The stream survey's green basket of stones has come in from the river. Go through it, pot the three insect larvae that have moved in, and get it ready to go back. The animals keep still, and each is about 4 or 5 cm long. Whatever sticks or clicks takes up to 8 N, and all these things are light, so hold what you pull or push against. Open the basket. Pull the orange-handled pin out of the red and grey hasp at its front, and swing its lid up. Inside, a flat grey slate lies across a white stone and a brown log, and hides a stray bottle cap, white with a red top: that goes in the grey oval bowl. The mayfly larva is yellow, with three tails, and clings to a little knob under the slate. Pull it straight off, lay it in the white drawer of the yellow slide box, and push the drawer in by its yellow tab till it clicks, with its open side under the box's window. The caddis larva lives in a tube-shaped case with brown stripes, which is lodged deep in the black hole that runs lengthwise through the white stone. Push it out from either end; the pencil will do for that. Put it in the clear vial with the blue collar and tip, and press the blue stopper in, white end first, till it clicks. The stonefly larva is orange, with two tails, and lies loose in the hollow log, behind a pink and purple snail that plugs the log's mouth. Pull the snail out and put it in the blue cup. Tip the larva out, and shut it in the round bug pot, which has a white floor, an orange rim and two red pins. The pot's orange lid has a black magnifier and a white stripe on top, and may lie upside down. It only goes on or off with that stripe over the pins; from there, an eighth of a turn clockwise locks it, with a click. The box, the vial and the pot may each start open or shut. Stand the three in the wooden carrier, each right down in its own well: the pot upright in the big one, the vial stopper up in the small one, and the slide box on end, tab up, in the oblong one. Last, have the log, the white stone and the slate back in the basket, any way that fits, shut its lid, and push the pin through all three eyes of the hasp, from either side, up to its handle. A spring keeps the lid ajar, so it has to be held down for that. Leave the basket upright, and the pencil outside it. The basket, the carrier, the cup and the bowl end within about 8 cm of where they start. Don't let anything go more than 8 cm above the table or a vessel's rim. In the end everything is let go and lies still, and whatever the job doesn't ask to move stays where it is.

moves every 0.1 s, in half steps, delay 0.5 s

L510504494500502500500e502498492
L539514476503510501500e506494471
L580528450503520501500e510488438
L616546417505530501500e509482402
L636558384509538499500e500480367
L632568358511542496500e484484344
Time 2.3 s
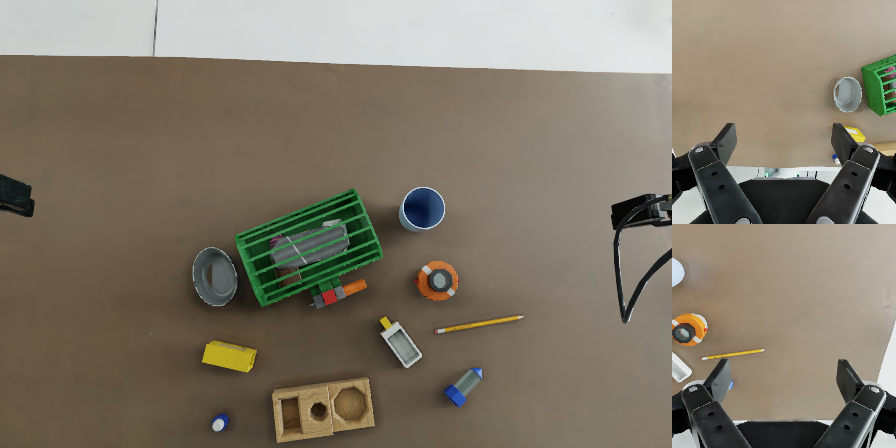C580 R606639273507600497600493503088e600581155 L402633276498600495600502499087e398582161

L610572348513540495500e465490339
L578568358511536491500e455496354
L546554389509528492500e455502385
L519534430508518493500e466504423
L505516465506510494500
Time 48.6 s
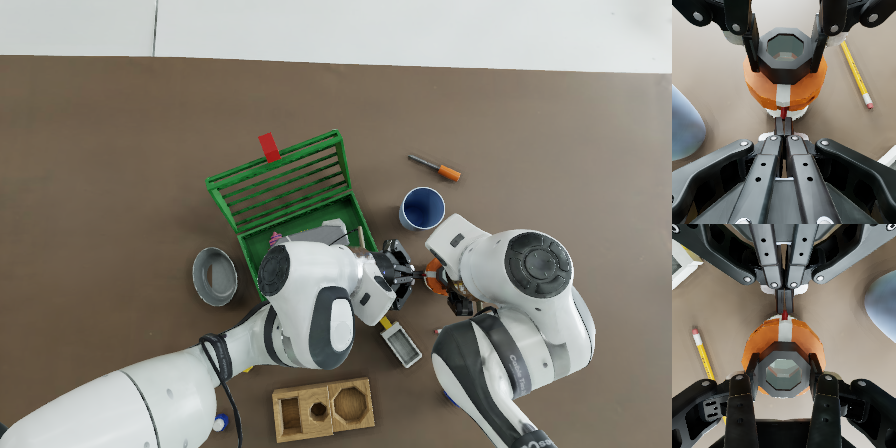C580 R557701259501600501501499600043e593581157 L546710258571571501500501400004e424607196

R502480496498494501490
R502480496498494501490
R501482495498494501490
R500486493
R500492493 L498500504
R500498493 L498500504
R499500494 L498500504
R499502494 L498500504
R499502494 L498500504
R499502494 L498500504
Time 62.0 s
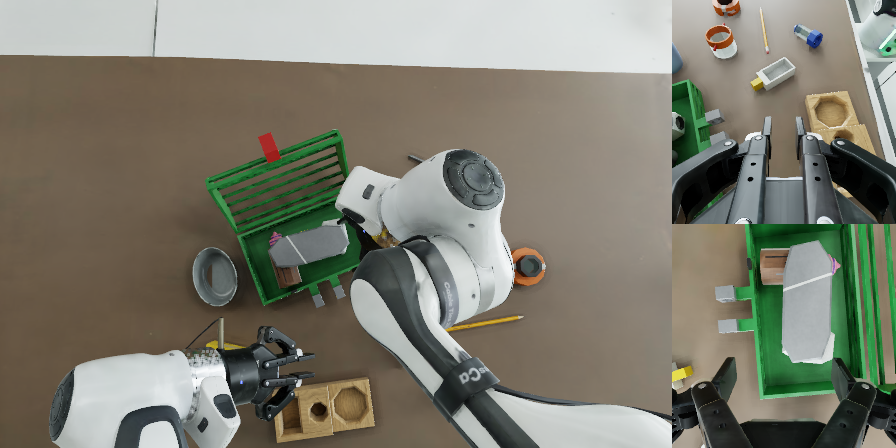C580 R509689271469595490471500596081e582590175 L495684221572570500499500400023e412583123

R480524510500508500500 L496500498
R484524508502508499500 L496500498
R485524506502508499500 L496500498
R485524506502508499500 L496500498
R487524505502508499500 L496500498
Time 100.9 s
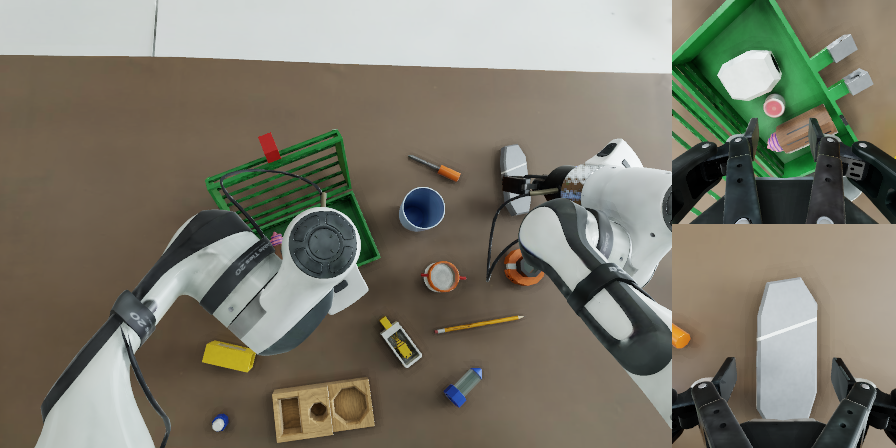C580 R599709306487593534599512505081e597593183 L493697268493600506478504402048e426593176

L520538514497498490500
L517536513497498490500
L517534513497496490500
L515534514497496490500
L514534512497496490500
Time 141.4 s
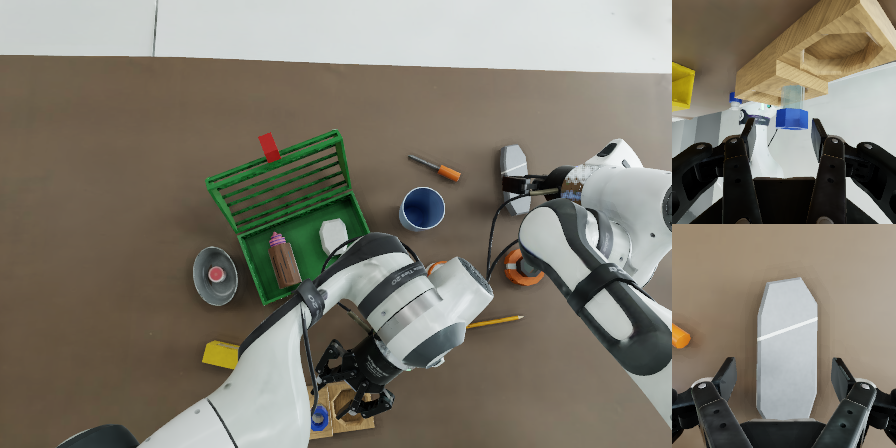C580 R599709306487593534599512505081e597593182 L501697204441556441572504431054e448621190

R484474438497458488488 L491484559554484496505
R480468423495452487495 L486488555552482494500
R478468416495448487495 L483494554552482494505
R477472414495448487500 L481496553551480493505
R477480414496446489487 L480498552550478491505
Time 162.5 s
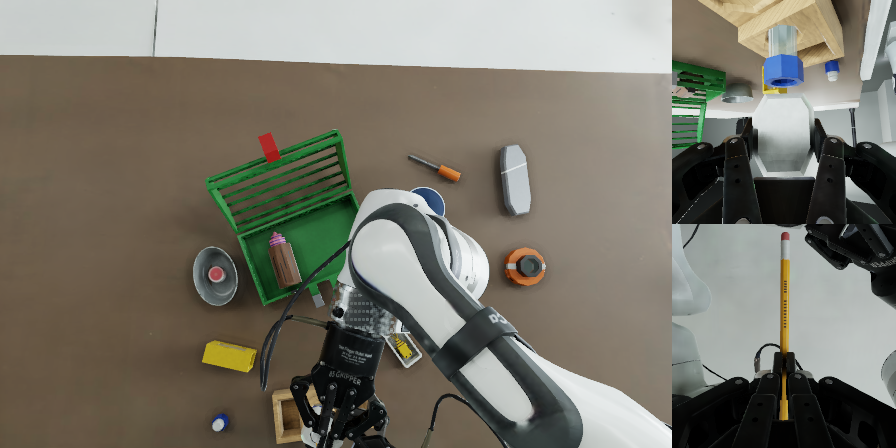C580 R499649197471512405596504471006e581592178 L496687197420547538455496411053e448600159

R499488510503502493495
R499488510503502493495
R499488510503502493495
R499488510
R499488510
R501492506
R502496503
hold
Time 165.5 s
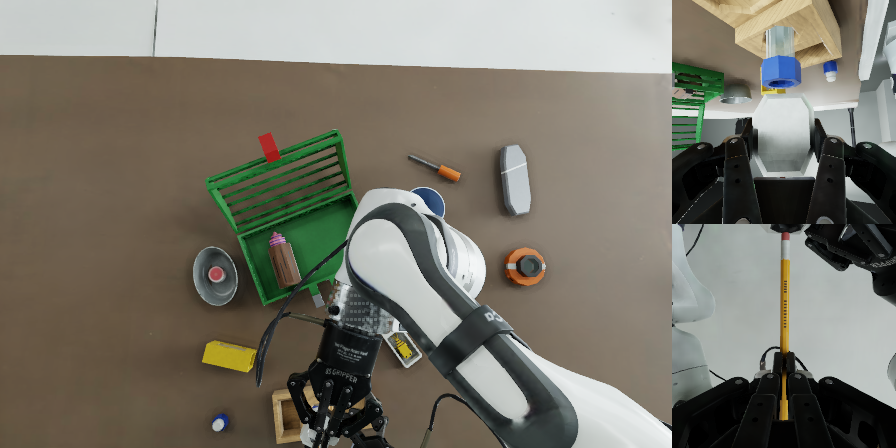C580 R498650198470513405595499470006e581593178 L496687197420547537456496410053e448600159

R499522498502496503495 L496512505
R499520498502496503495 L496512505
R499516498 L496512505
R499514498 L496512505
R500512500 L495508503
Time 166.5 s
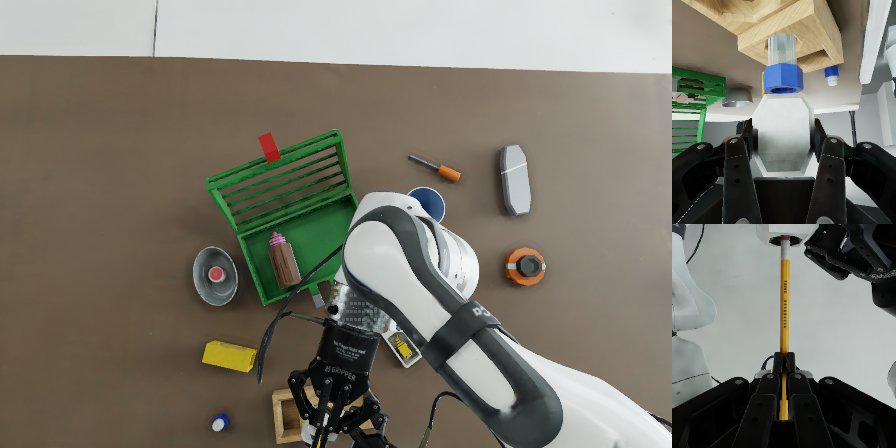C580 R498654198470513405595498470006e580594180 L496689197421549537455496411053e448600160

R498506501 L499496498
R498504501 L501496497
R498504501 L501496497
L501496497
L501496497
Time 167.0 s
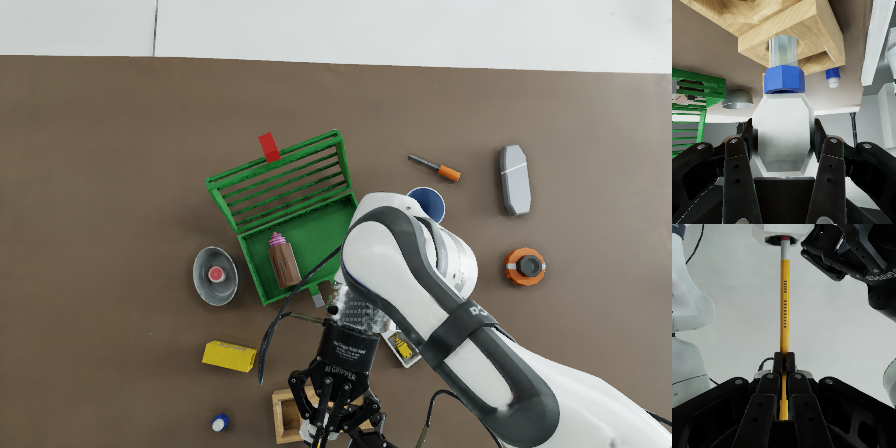C580 R498655198471513405595498470006e580594180 L495690198421549537455496411053e448600160

L501496497
L501496497
hold
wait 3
R499508503
R501518502
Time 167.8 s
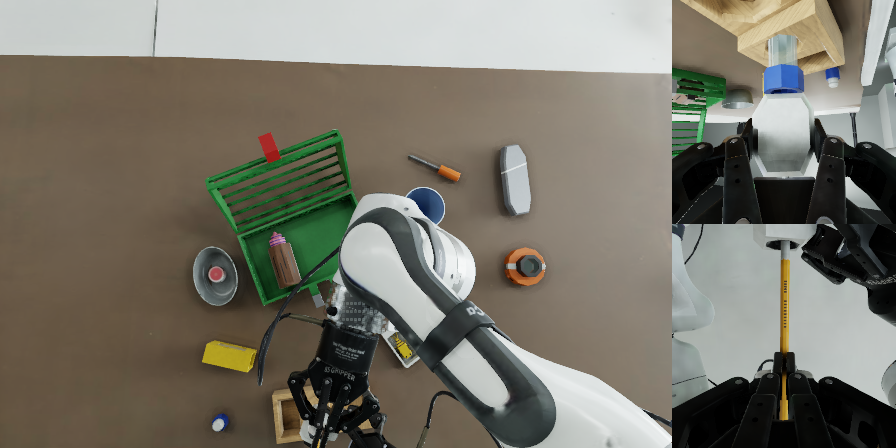C580 R498656198471513405596499471006e580594180 L496690198422549538455496411053e447600160

R500528500
R500534500
R500540500 L499496503
R502544499 L501494502
R501542497 L501494502
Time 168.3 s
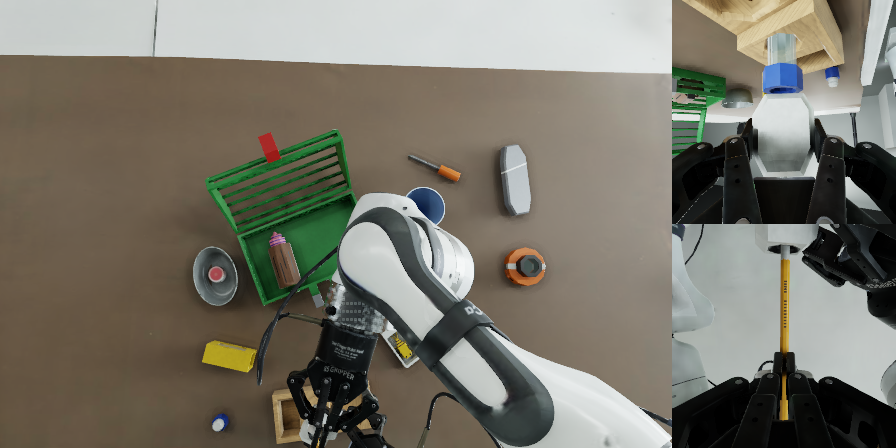C580 R498656198471514405596499471006e579594180 L496689197422549538455496411053e447599159

R502540496 L501494502
R502528496 L501494502
R503524493 L500494500
R503520493
R503518493
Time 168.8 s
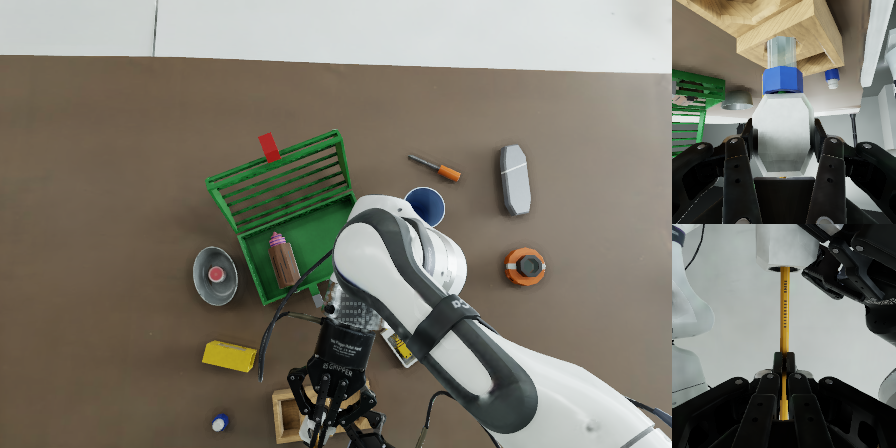C580 R497661198472514405596499472006e578596182 L495690197422550537455496411053e447599160

R503520493
R504520491
R504522491
R504516491
R504510491
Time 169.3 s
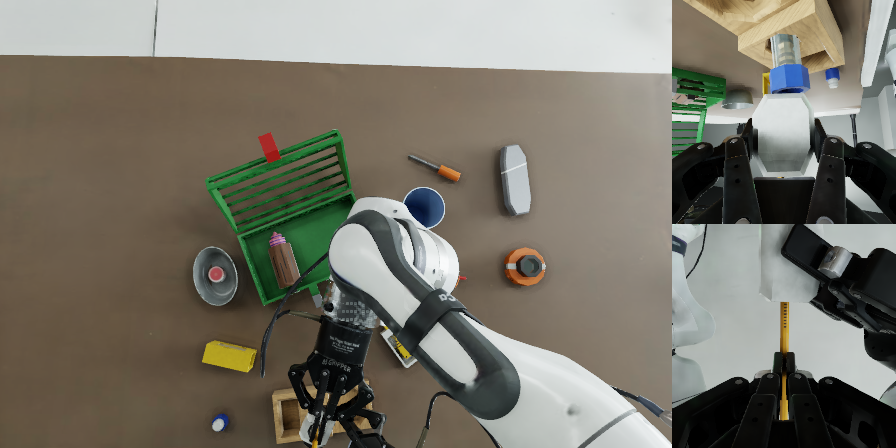C580 R497666199472514405596499472006e577598184 L495689198422550538455497411053e447599160

R505506492
R505502492
R505502492
R505500492
R503500493
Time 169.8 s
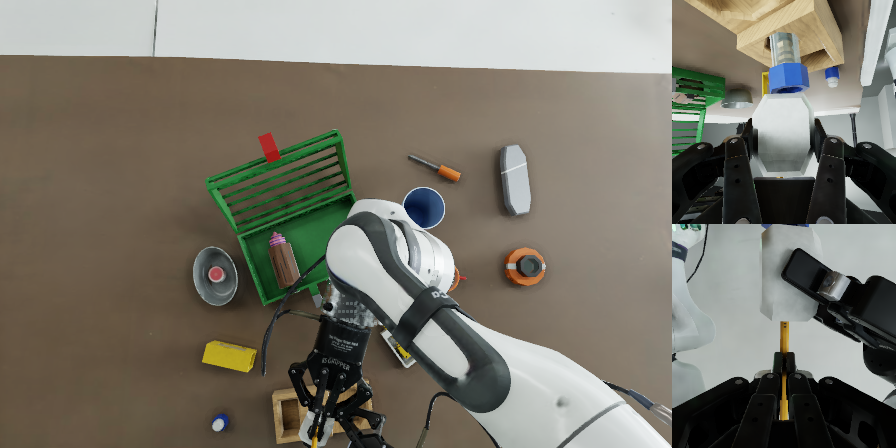C580 R497670199472514405596499472006e577599185 L495689197422550538455496411053e447599159

R503500493
R503500493
R503500493
R503500493
R503498493
R504498495
R502496496
R503494498
R502494499
R502494499
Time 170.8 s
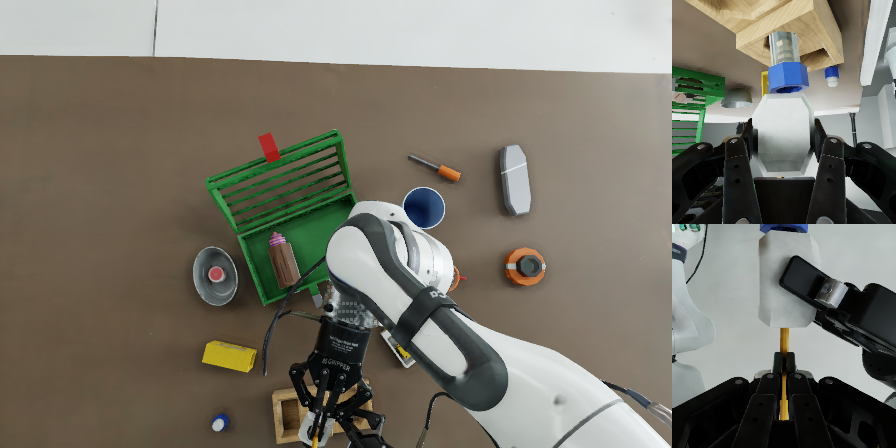C580 R497671198472513405596499472006e577599185 L495689197422550538455496411053e447599159

R502494499
R502494499
R502494499 L504500502
R501494497 L504500502
R501494497 L504500502
R501496497 L504498502
L504498502
L504498502
L504498502
L504498502
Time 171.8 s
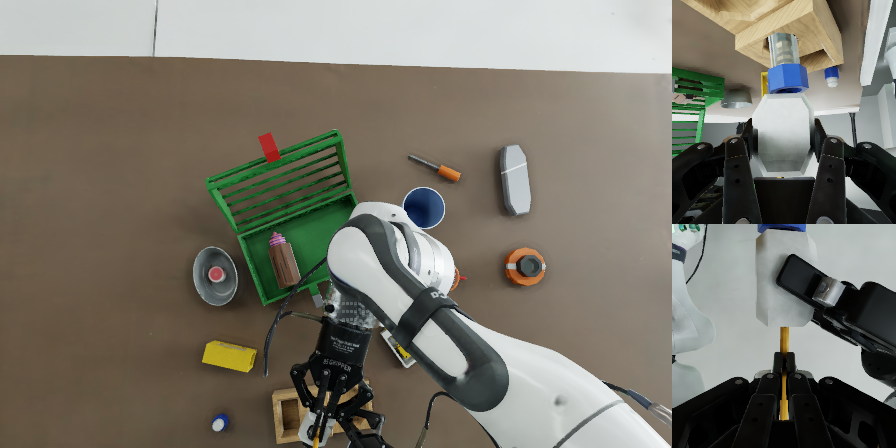C580 R498671198472514405596499471006e577599185 L495689197422549537455496411053e447599160

L504498502
hold
hold
hold
hold
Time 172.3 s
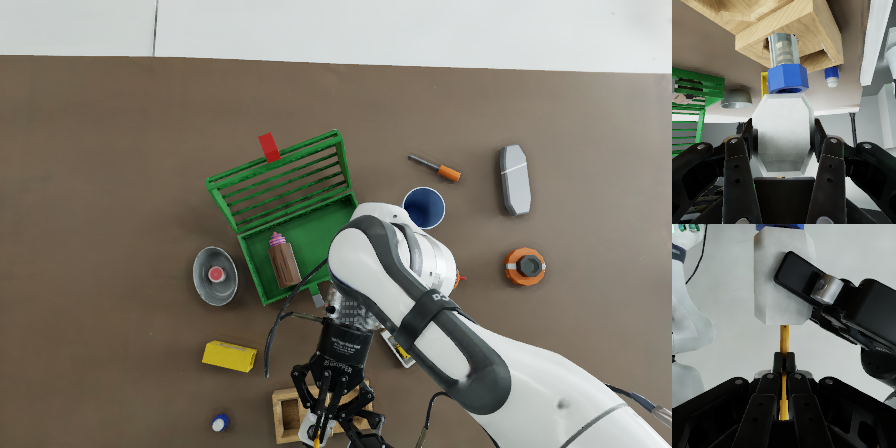C580 R498670198472514405596499471006e577598185 L495689197422549537455496411053e447599160

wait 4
R498468501
R499438503
R499438503
R501418502
R502406503
R501424506495500496495
R508424525495500496495
R512424544494500494495
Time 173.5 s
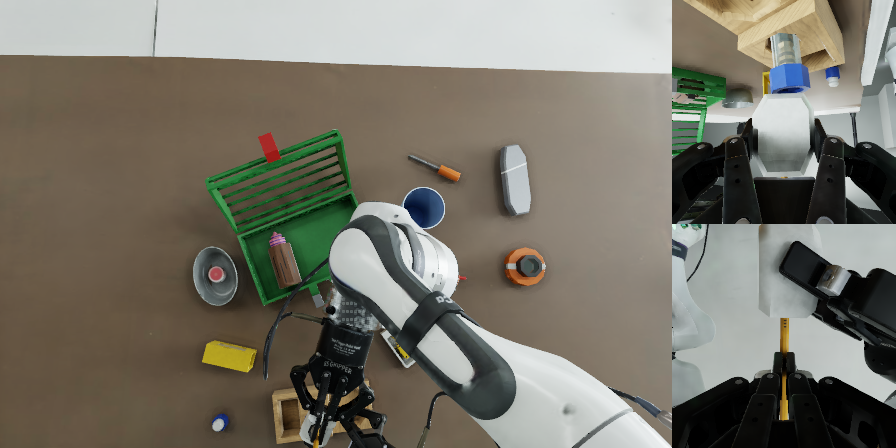C580 R497668198471515405596501471006e578597183 L496689198422549538455496411053e447600160

R521440571492500495495
R529458592492500495495
R535478605493500497495
R527492589492498495495
R544508574500496496495
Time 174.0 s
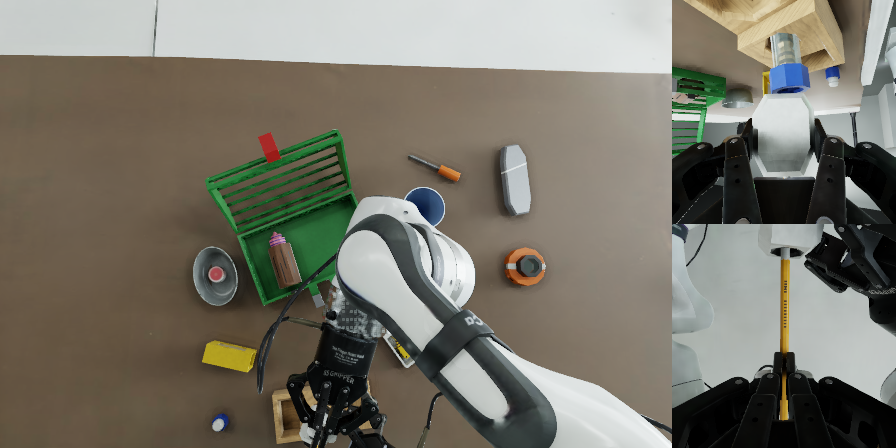C580 R498655197471517406596502471006e580593179 L496689198422549538455496411053e447600160

R563516563509494492495
R583520557518492491495
R571512544516492495495
R576510538519492496495
R584514531521494497495
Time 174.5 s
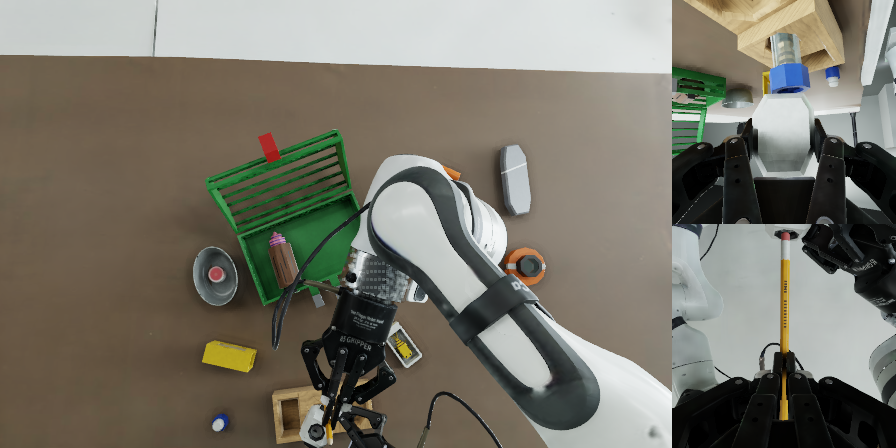C580 R502649210468517407595503468006e581595183 L496689198422549538455496411053e447600160

R597518530527494495495
R580512525521496497495
R581516522523496496495 L501486509500500496490
R585524521526496496495 L503472517499500491490
R593532524529496494495 L504460526499500487490
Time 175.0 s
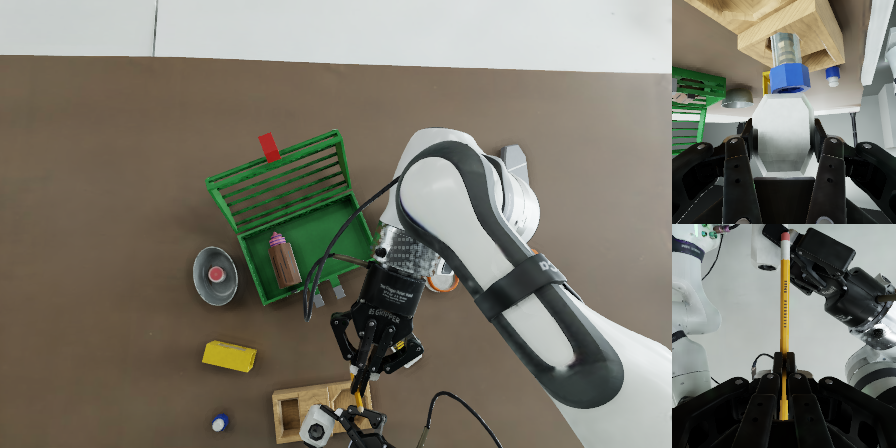C580 R513652218469527409595504469006e584596185 L495689198422549538455496411053e447600160

R576524518521498497495 L502462522499500487490
R579524518523498496495 L500470535497500479490
R584526520525498495495 L502482546494500471490
R595532523529496494495 L499490557493498465490
R576524515521498497495 L492496545494498471490
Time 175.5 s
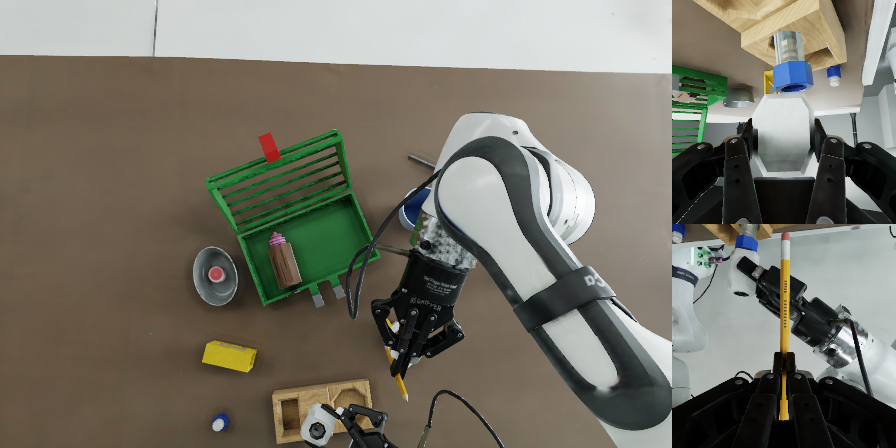C580 R527655224472541414596508472006e587593181 L496688199422550538455497411053e447599160

R579524516523498496495 L487500540494498471490
R583526518525496495495 L488504538493498469490
R595532523529496494495 L490508538490496464490
R576524518522496494495 L488508526490496471490
R580522517522496494495 L487508529489494469490
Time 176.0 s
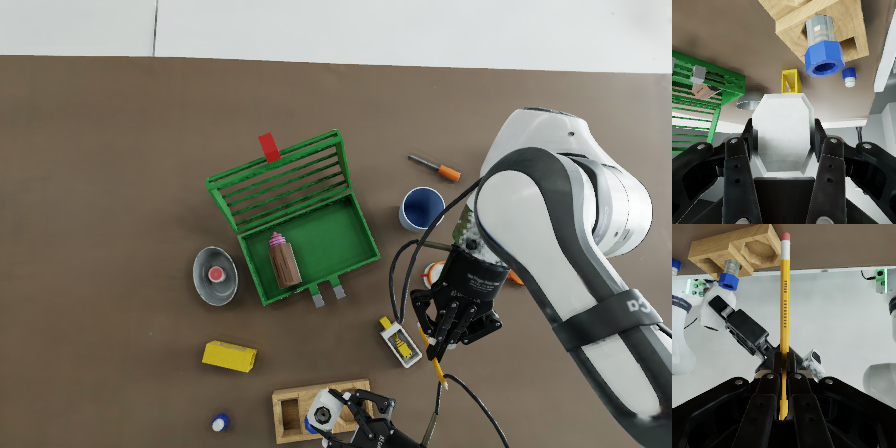C580 R540660228473555421596511474006e591589176 L499683207429560537455502411053e442596160

R584524520524496493495 L491510531489494467490
R595530523528494493495 L494512536489494462490
R577524517522496494495 L491510524490494471490
R579522516522496494495 L490510527489494469490
R585524517524496493495 L493512527489494467490
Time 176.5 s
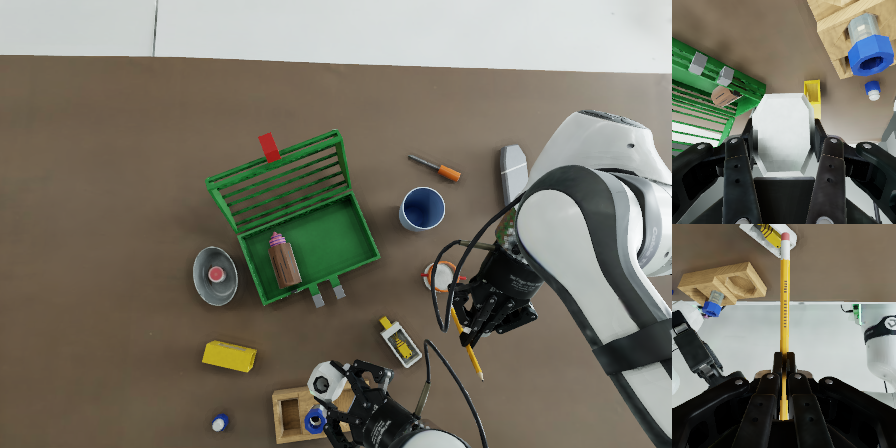C580 R554664232474567430596514477006e594586170 L500682217439571536456507411053e435592161

R595528523528494493495 L497516534489494462490
R577520517522496494495 L493512523490494468490
R579520516522496494495 L492512526489494469490
R583522518525496492495 L495512526489492467490
R595526523529494490495 L502514534487492463490
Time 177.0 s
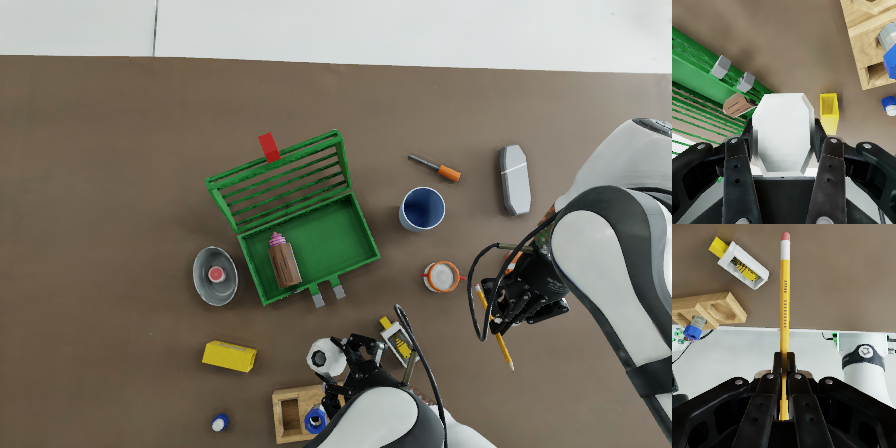C580 R567669237477577441597515482006e597583164 L501683226451581532458510410053e430589161

R577520517521496492495 L497510525489492469490
R578522514521496492495 L496510528489492469490
R583526518523494491495 L500510528489492467490
R593532524528494488495 L504512535489492462490
R576524515520496490495 L500508523490492468490
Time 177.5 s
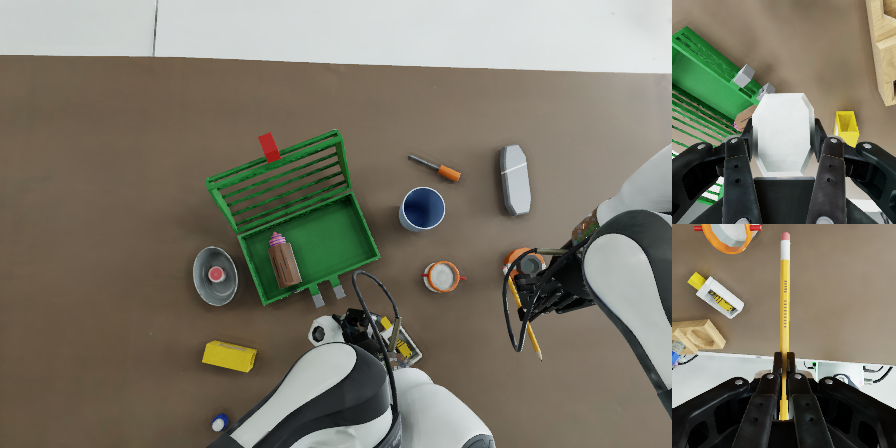C580 R580673242479586454598516486006e599581159 L503686235465590527462513408053e426588163

R575528513521496492495 L498508527489492469490
R576534515524494490495 L501506530488492468490
R587544520528494488495 L505508536487492463490
R570534512520494490495 L503506528490492468490
R568538508520494490495 L503512533489490469490
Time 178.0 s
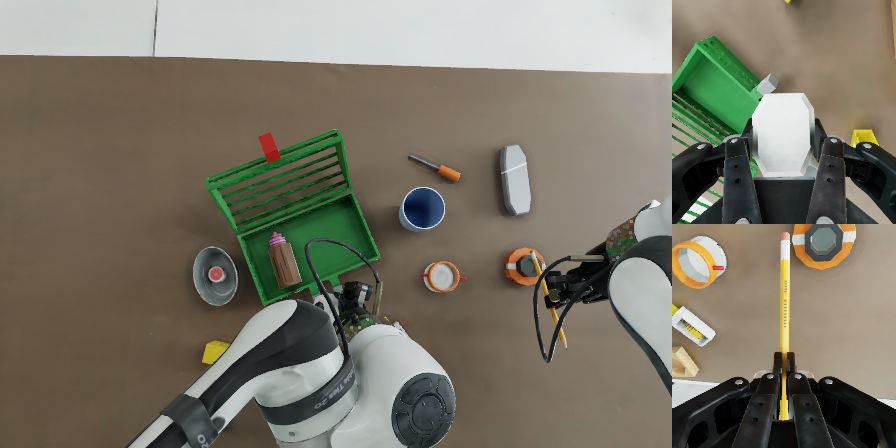C580 R594679246483593468598515491006e601580153 L504688244480596521466513407053e423587165

R568544513522494489495 L508514537487490466490
R576552518527494486495 L515518545485490463490
R562540510519496489495 L511518538489490469490
R561544508520494490495 L513522548488490468490
R563546511522494489495 L518524554485488463490
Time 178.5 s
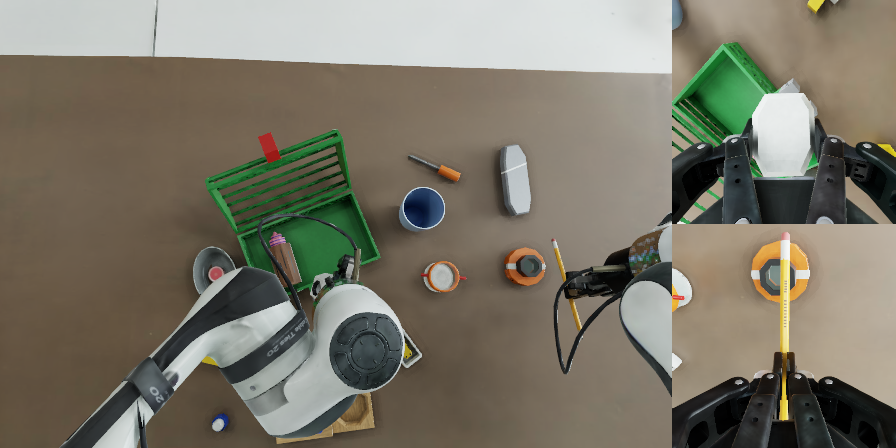C580 R606687250487597482599513496006e603580150 L504689252494599515470513405053e421588167

R559544514522494489495 L523522554485490463490
R565552512522494489495 L521524562485488463490
R568558516523494488495 L523524566485488463490
R563552516521494488495 L527520556487488466490
R556566516517496490495 L528522558486488464490
